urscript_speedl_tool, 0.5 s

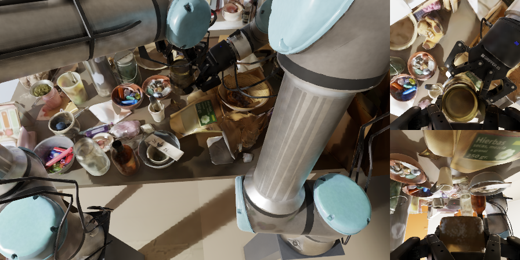R -48 542 508, -86 35 -38, 41 0 -91, 66. L -44 484 509, -1 100 0, 89 0 -46, 64. Camera 724, -1 85 53, 100 1 0

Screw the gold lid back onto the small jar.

speedl(in_tool([0.000, -0.001, -0.001, 0.00, 0.00, 0.00]), a=5) # right
rq_move(179) # right
speedl(in_tool([-0.001, -0.001, 0.005, 0.00, 0.00, 0.00]), a=5) # left
rq_move(186) # left
